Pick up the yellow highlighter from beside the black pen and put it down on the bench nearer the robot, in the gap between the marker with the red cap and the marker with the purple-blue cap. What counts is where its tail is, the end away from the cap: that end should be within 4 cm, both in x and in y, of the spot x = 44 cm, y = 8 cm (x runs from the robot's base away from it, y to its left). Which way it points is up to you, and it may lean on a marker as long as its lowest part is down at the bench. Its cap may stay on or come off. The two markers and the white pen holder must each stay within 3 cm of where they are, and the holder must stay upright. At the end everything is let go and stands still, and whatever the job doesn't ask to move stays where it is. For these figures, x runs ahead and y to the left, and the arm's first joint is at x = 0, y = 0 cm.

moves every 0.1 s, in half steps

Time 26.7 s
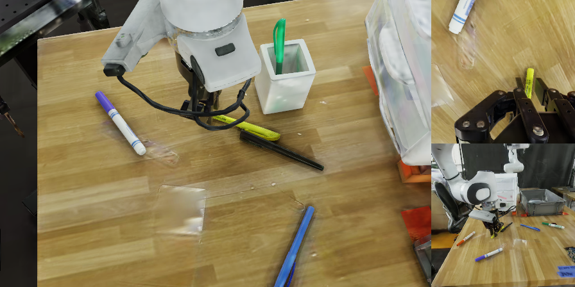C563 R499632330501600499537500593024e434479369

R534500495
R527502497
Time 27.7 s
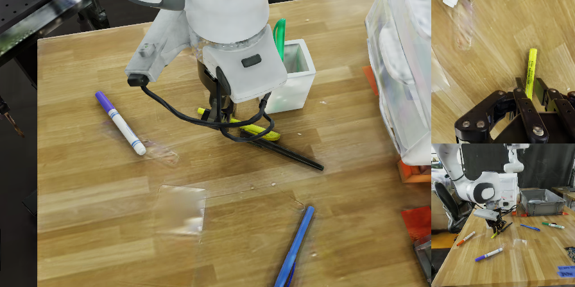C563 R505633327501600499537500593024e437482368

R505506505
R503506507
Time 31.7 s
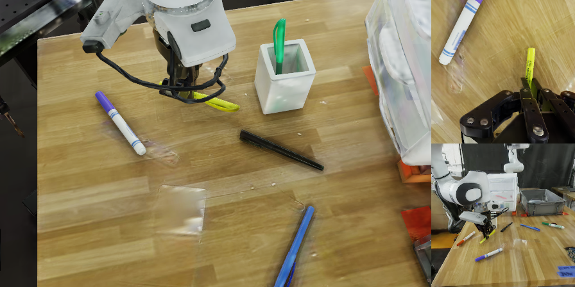C563 R490631339498600501535500594010e431474373

R498500510497504495490
R501504506497504495490
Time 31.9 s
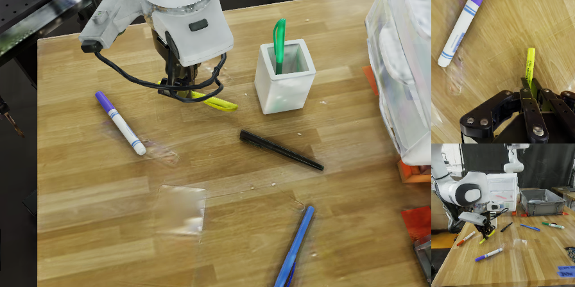C563 R489632340498600501535500594010e431474373

R503506507497504495490
R503508505497504495490
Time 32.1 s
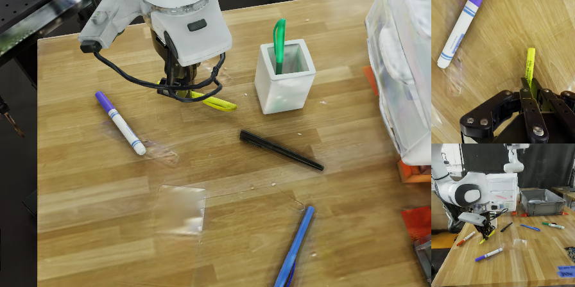C563 R489632340498600501535500594010e432474373

R505508505497504495490
R505508503
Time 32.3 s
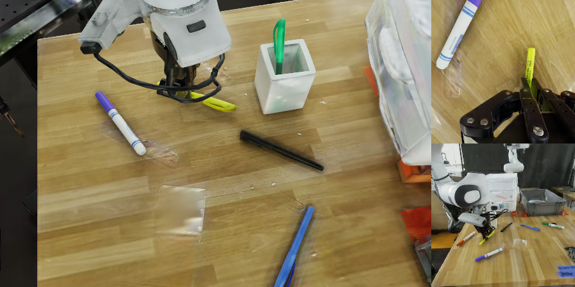C563 R489633340498600501535500594010e432474373

R505508503
R505506503
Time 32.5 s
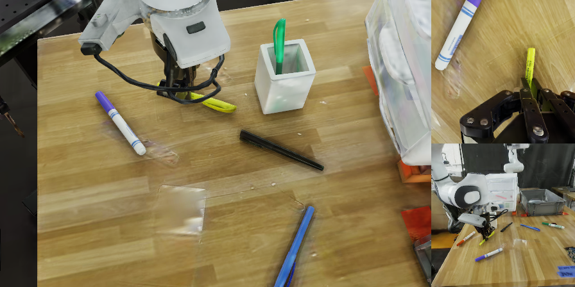C563 R489633340498600501535500594010e432475372

R507504504
R508502502
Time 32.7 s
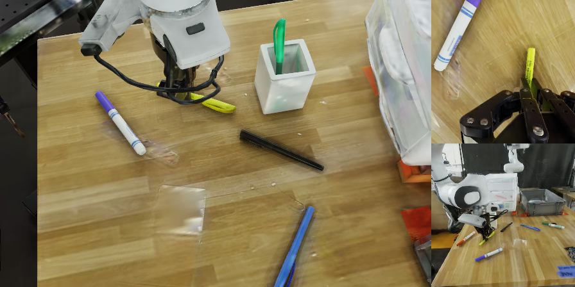C563 R489634340498600501535500594010e432475372

R508500502
R508500502
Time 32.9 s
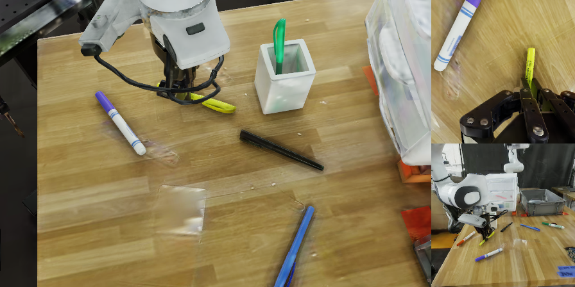C563 R489634340499600501535500594010e432475372

R508500502
R505500503
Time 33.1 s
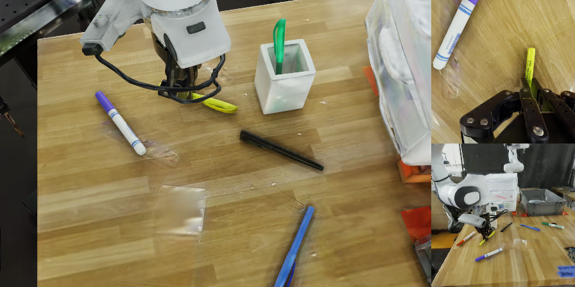C563 R490634340500600500536500593010e432475372

hold
hold
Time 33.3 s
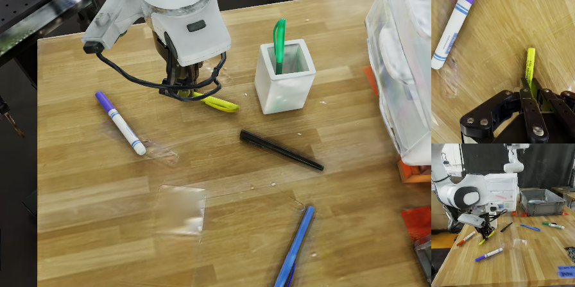C563 R490634341500600500536500593010e433475373

hold
R496498497
